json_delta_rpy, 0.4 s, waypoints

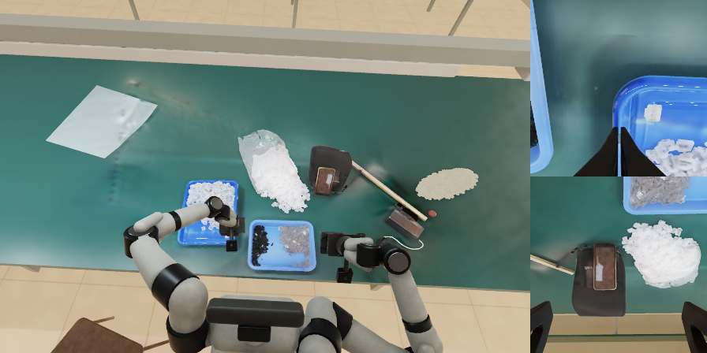R 278 -247 340, 55 2 -83, -2 100 1, 89. L 390 119 71, -1 -1 -100, -9 100 -1, 1. Camera -92 -6 1215, 57 0 -82, 5 -100 3

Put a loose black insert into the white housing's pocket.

{"left": {"position": {"x": 15.2, "y": 31.7, "z": -13.8}, "rotation": {"roll": 0.0, "pitch": 0.0, "yaw": -1.0}, "grip": 0.00}}
